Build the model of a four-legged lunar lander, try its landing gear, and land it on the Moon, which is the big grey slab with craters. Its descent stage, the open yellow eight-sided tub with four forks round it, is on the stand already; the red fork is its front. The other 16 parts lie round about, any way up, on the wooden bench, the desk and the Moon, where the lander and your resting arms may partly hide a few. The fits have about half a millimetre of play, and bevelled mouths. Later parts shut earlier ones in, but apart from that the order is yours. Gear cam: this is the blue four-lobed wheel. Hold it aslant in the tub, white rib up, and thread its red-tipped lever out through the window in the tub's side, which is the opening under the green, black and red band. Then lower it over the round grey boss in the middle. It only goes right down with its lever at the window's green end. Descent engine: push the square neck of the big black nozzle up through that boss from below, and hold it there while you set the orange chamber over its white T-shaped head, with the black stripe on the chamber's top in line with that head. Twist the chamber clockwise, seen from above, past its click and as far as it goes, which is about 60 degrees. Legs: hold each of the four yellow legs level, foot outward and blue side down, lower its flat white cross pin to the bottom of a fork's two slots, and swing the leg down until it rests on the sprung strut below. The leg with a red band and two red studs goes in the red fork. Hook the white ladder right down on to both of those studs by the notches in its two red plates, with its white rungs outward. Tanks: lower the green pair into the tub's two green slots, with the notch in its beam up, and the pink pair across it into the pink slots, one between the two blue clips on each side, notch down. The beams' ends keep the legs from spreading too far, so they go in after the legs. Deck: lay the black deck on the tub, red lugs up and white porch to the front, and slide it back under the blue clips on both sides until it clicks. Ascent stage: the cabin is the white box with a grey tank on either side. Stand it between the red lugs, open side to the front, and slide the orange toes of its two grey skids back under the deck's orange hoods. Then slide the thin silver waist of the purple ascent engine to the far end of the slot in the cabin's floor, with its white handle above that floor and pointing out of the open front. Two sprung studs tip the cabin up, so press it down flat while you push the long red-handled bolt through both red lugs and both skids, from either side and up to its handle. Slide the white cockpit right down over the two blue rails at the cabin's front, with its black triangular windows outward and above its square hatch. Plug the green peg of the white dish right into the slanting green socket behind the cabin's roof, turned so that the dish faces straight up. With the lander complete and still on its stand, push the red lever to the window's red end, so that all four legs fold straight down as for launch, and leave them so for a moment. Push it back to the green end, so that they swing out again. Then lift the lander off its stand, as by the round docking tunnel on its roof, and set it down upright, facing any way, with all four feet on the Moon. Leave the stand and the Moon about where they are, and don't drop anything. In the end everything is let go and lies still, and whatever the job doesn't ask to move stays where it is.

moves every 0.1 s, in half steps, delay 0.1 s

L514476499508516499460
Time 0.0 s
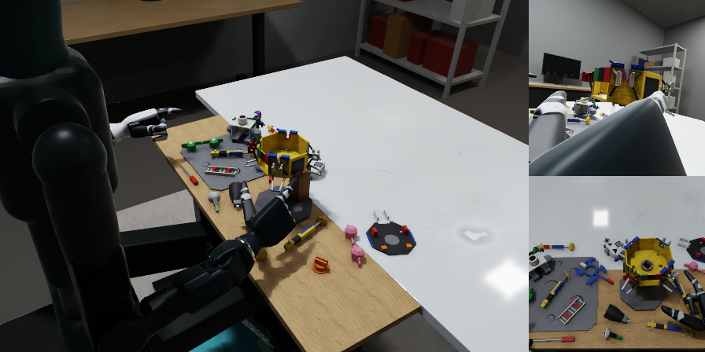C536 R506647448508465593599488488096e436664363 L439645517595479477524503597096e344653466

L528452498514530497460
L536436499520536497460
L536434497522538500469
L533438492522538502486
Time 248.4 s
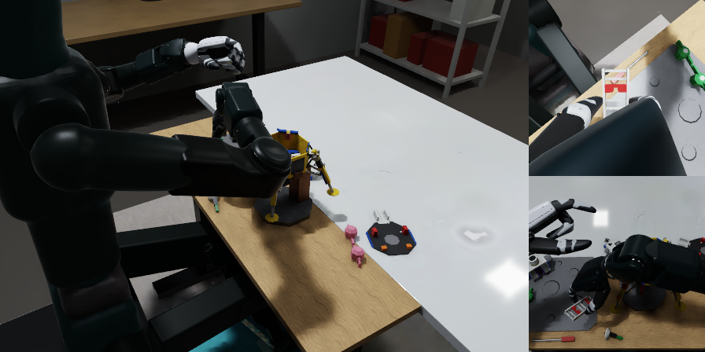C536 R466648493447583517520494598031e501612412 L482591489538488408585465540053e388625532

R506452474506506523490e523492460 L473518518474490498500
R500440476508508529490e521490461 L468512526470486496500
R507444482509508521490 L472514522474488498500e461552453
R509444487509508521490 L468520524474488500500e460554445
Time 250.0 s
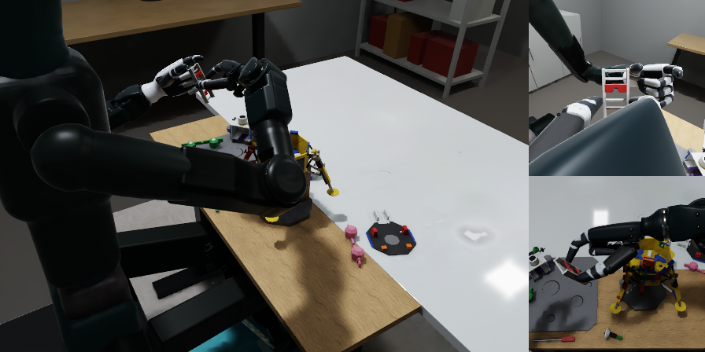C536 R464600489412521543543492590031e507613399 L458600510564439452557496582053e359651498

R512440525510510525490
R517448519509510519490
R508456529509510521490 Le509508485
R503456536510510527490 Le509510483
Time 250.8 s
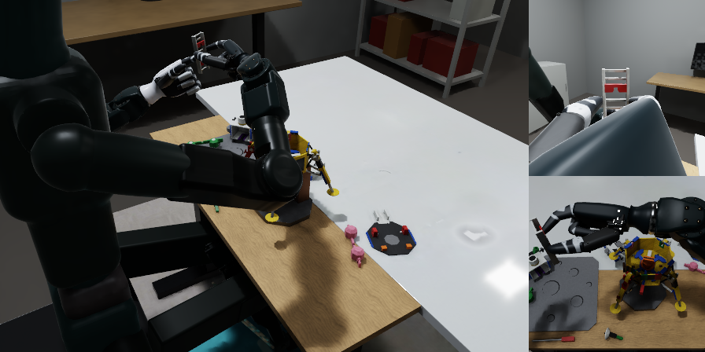C536 R466587499416494554554497584031e505613404 L458600511564439454556497583053e360652495

R490498523504502506490e499490510
R489500519504502506490e506484504
R495496514 Le509506489
R503490514504504502490 Le509508487
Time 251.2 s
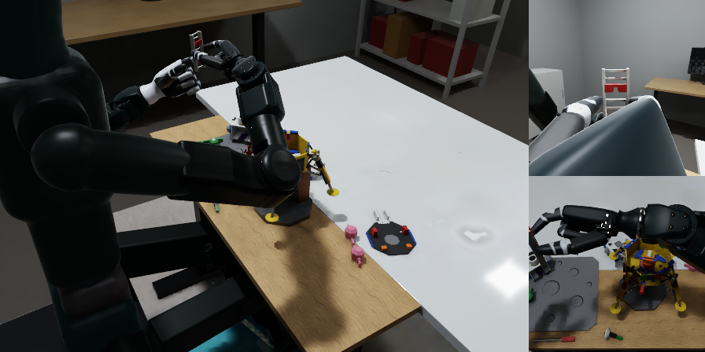C536 R463588503417489555555498583031e504613406 L458600511564439453557497582053e360653495

R499492514504504504490
R495496514502502506490e506480502
R495498512e512472499
R504492504
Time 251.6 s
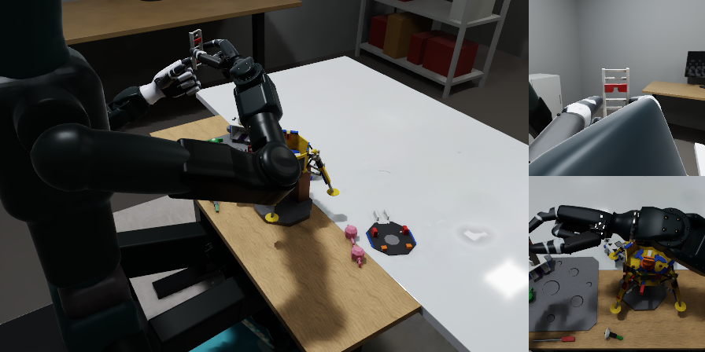C536 R462589506418486556556500583031e505611406 L458600511564439454556497582053e361653494

R512484501
R508490501
R506492500
R506494500
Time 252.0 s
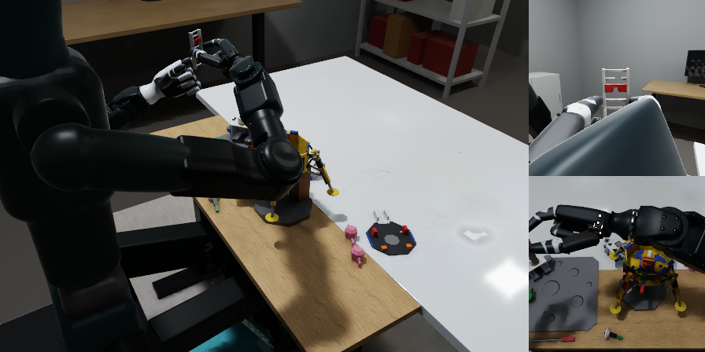C536 R462588506418487556557499582031e505609406 L458600511564439454556497582053e361653493

R504494498
R502496500
hold
hold
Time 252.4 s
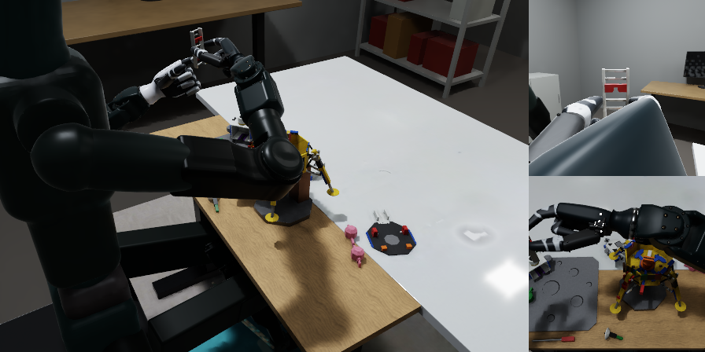C536 R463587506419486556557499582031e506609406 L458600511564439454556497582053e361654493

hold
L504496496
L506492494
L507486492
L509486493
L508486495
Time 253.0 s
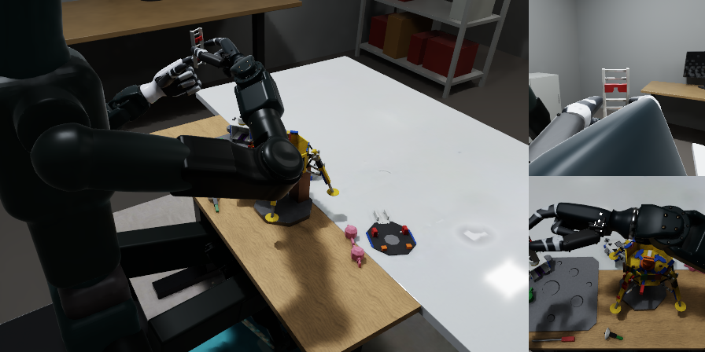C536 R463587506419486556557499582031e506609406 L459599509565440453557497582053e362654493

L508488495
L508488495
L511488493
L506492496
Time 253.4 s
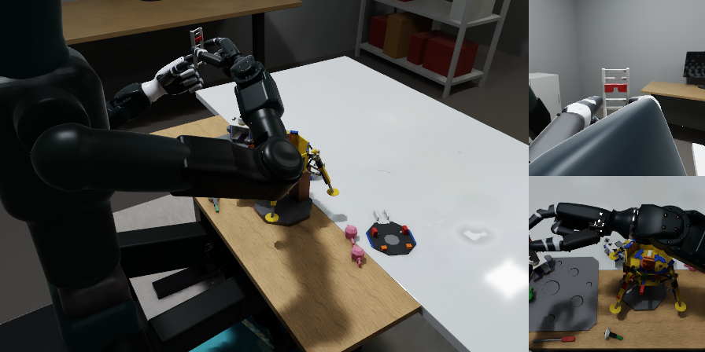C536 R463587506419486556557499582031e506609406 L460597508565440453557497582053e364654494

L506492496
L508492497
L510490495
L506492496
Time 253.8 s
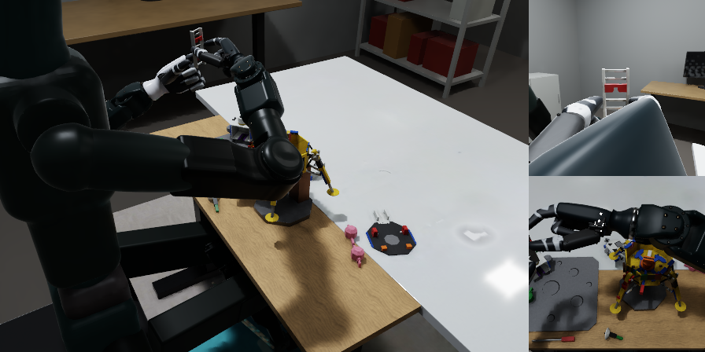C536 R463587506419486556557499582031e506609406 L462596507565440453557497582053e365654494

L502496500
hold
hold
L500498502500500500460
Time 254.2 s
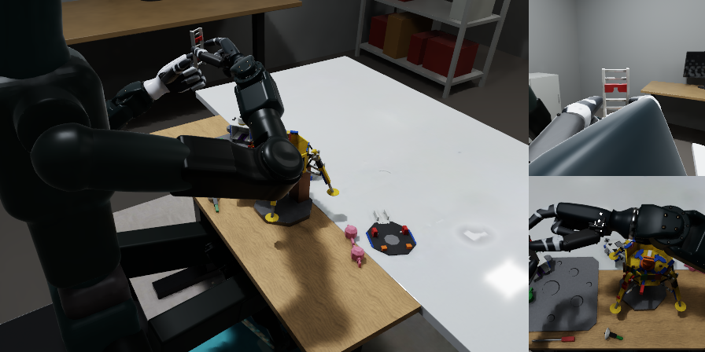C536 R463587506419486556557499582031e506609406 L462595506564440453557497582053e366654494

L502498502500500500460
L502498502500500500468
L500500500500500500475
L500500500500500500475
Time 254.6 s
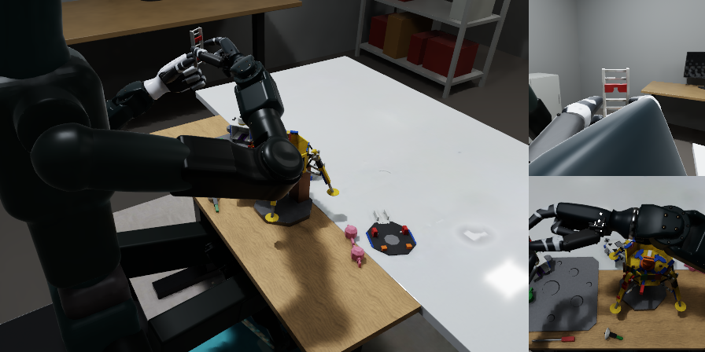C536 R463587506418486556557499582031e506609406 L462595507564439453557497582031e366654495

L500500500500500500475
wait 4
R500500500500500500529 L484502525498498504490
R500500500500500500529 L468504550495496508490
R500502500500500500516 L466504554497494508490
R500500498500500500506e513476493 L478508559495492514490
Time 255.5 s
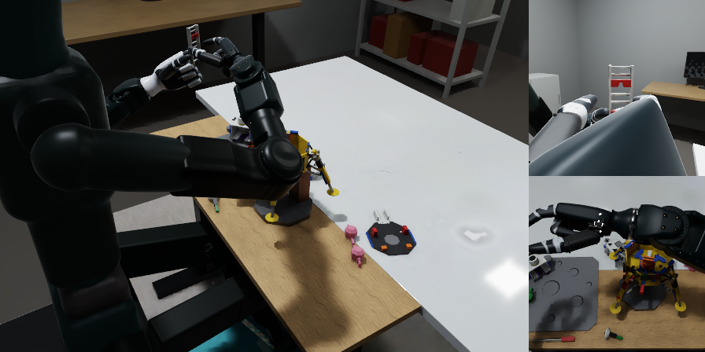C536 R463587506418486556557499582045e506609406 L459594512566440455556499583031e363652497

Re515468491 L485506567489492519490
R504496498 L487502561491490515490
R515496491 L516516533493490518490
R521508484 L545534511490490521490e504486528
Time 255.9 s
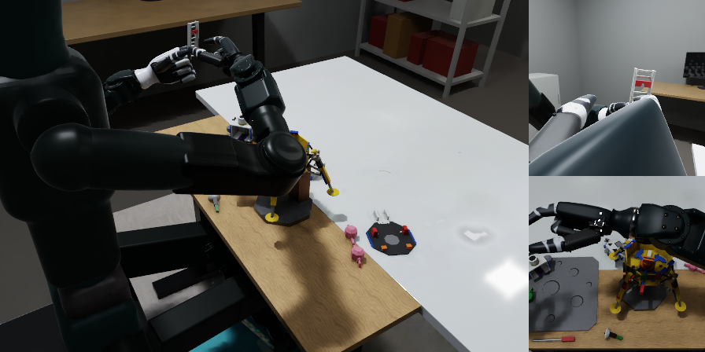C536 R463587506419486556557498582046e507606405 L457597523575445464550512586031e358648502

R529510482e518478469 L552532496493492518490e510484533
R544510477500502504500e521478461 L549536482499496516490
R560508474500506504500 L548542473501494516490
R568504473500508504500 L548544471501492516490
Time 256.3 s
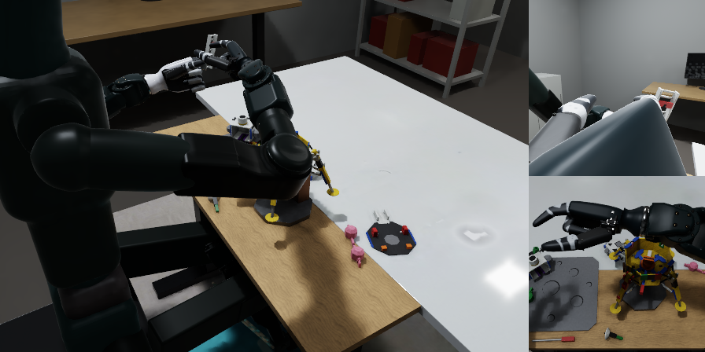C536 R468587502418485556556498582046e509604400 L467605523584455471542522588031e360647506

R544508481498506504500 L532524478499498508490e511492519
R548510477498508504500 L526524472502496504490e504488522
R556506470500508506500 L531538466509492509490
R571506465501508508500 L537550455509494513490
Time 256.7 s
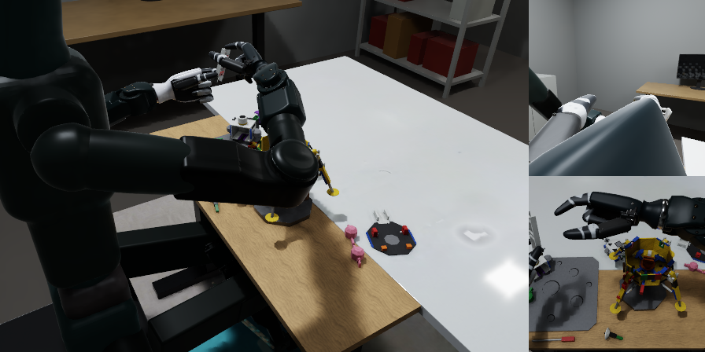C536 R477587498421484559560498580046e511604394 L473612519589461476535523591031e363647507

R550510478500506506500 L526530470504498506490e518500505
R550512476500508506500 L521526465504498502490e512500505
R553506466500508506500 L521536457512494505490
R567508459500510506500 L524546444512494507490
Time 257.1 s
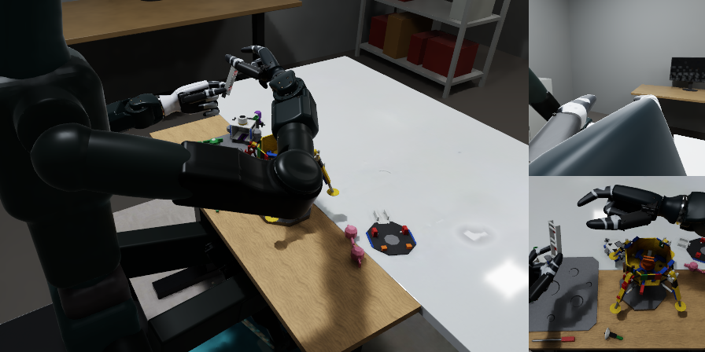C536 R487588493423481561563498578046e512604388 L478619511592467477530519593031e366648506

R550508472500508504500 L517530459504498504490
R548510469500508504500 L511530459506498500490e511506491
R551506460502508504500 L508536452512494499490e507508484
R562508454502510506500 L511546435512498503490
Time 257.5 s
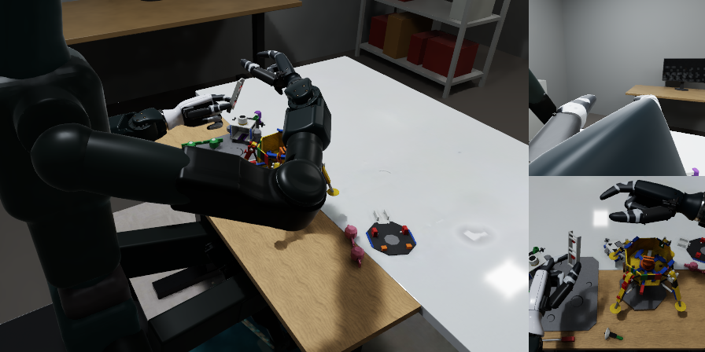C536 R496588487426480565566499575046e513605381 L481626503593471479526513596031e369651502

R547508467500508506500 L509530457
R543510467500508504500 L503532458504500500490
R547506457502508502500 L497538454510496501490
R560508448502510504500 L496552440508498503490
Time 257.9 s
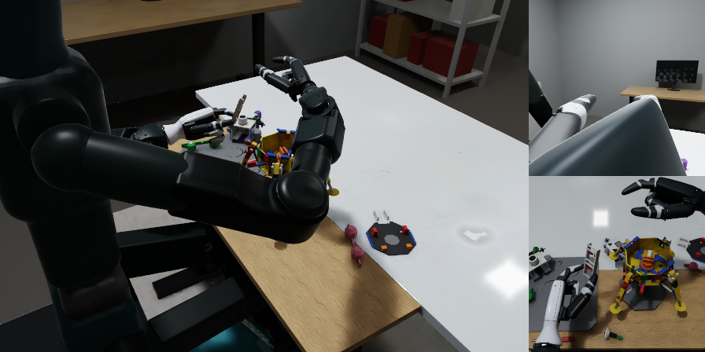C536 R505589480429479568569499572046e513605375 L483633494594473478525505597031e370653497

R545508463500508504500 L497536458
R541508461500508502500e494508467 L495538464502500504490
R544504451502508502500e493510463 L491546461508498505490
R554514446500510504500 L490558449508500507490
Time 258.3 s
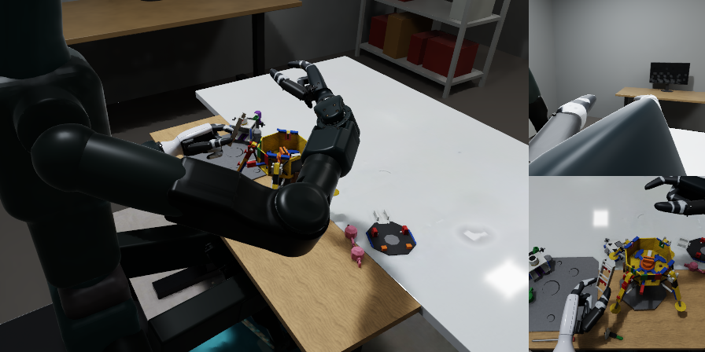C536 R513588472432478570572497569046e513606368 L482640485594475477524501597031e370656491

R537518463498508504500 L493540465
R535508458500508502500 L503524482
R540502447502508500500 L511518489e506508472
R549504437500510500500e489506459 L515518487502500502490e510508471
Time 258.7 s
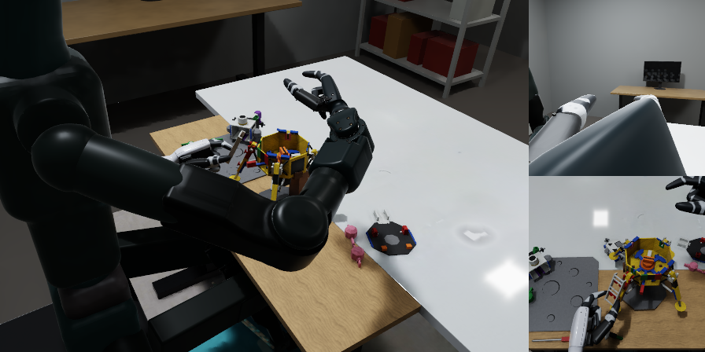C536 R520590464435478573575498566046e511607362 L481648479595479476524499597031e369657487

R551508434498512500500e487508457 L511510493
R545514435498510500500 L504506498
R538518441498510500500
R529506458500508500500
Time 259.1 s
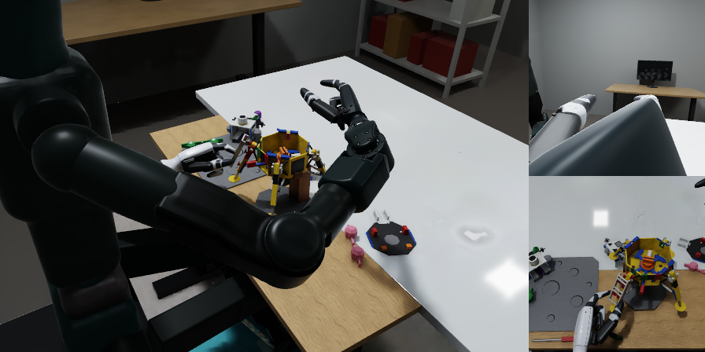C536 R528591452439480577579496561046e510608355 L483649477595479476524499597031e370658484

R521504463500506500500
R519500465e491508483
R519500465500504500500e491510485
R516506477
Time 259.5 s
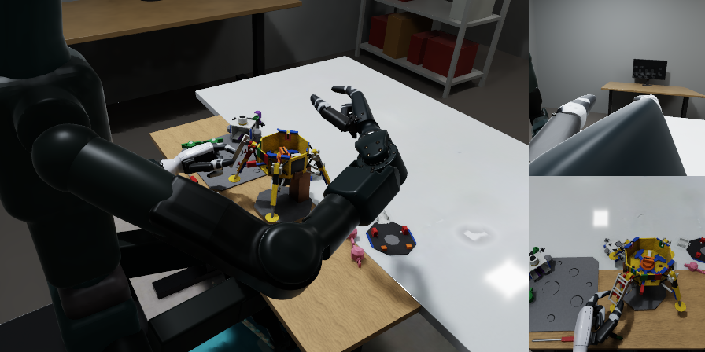C536 R533590444441481579581494559046e508608350 L483649478595479476524499597031e370658484

R509510483498504502500 Le497502486
R509504485 Le495504484
R509502485
R507500486e494510498
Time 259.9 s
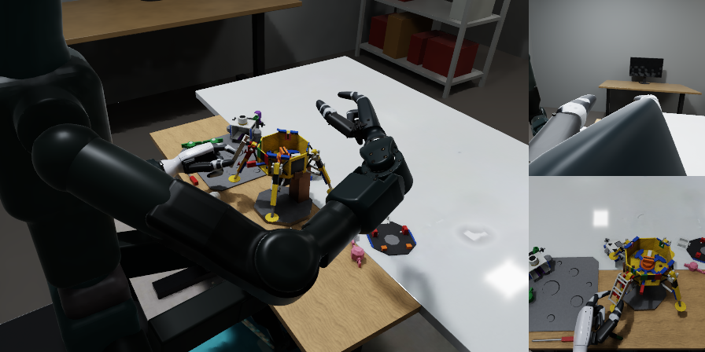C536 R535591441443482580582496557046e507609348 L483650478595480476524499597031e369658482

R507498486502502500500e494512498
R507504490
R500510498
R500504500
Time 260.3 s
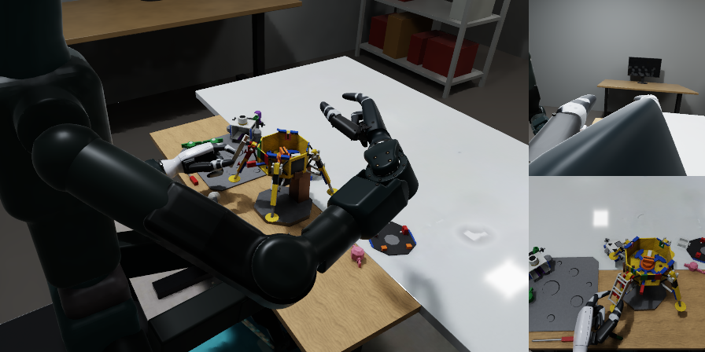C536 R536591437444482581583495556046e506610347 L483650478595479476524499597031e369658482

hold
hold
hold
R500496502
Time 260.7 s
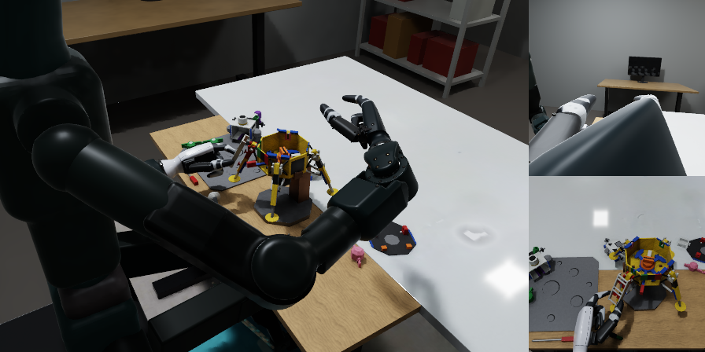C536 R536592437444483581583495556046e506610347 L483650478595479476524499597031e369658482

R500496502
hold
hold
hold
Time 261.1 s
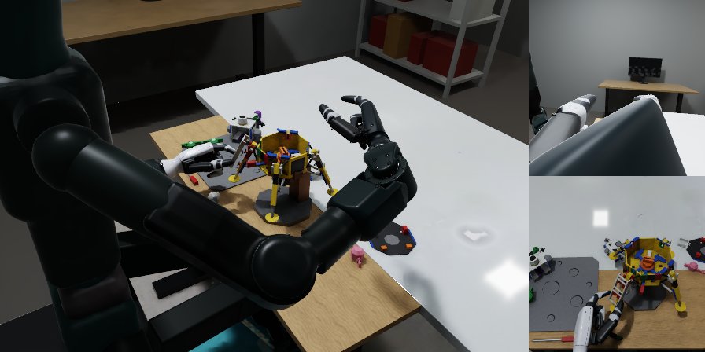C536 R536592438444482581582496556046e507610348 L483650478595479476524499597031e369658482

R493510514493492487460
R486520527484484475460
R481520535480480472480
R479514539482480473500
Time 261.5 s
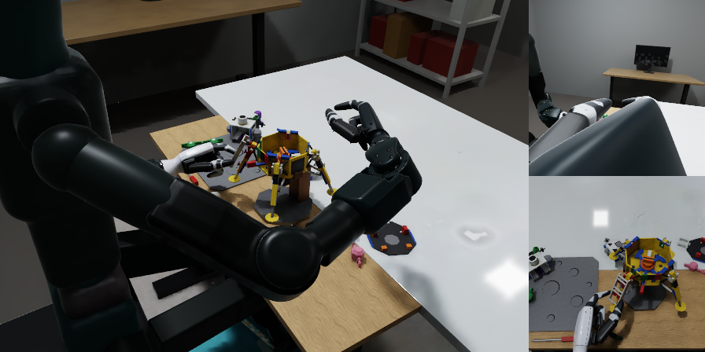C536 R534596440438494578578492562009e508607351 L483650478595479476524499597031e369658482

R479518539480480472500
R477520538478480472505
R477522538478482474505
R475522538478482474505
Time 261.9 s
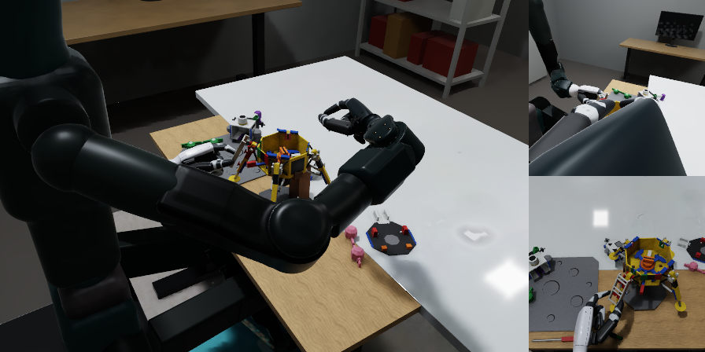C536 R531602446430518569568490572005e512602359 L483650478595479476524499597031e369658482

R475526536476480474505
R475526534476480474505
R475524534476482472505
R475526534476482472505
